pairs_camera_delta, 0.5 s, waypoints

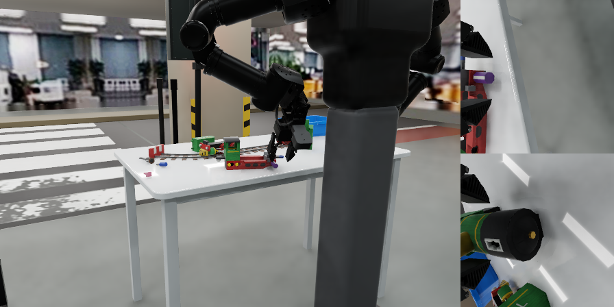R 492 -61 1514, -4 42 91, -90 -41 15, 67. L 171 17 1164, -10 70 70, -98 4 -17, 49. Camera 344, 0 -97 -23

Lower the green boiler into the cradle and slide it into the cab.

R: position x=-3 y=+7 z=+22 rotation rx=+0.3 ry=-0.2 rz=+0.0 grip=+1 | L: position x=+0 y=+0 z=+0 rotation rx=+0.0 ry=+0.1 rz=+0.0 grip=+1
